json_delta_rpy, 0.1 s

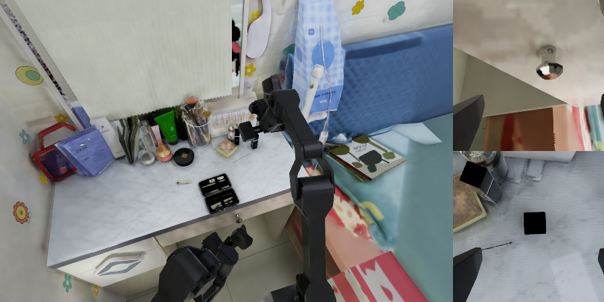R 533 -288 110, 37 4 -93, 11 -99 0, 86. L 276 -125 -94, 73 -55 -42, 4 -57 82, 86. Camera 7 -15 747, 60 -16 -79, -26 -97 0

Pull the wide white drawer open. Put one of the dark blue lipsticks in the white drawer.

{"right": {"position": {"x": -0.1, "y": 0.5, "z": 0.3}}}
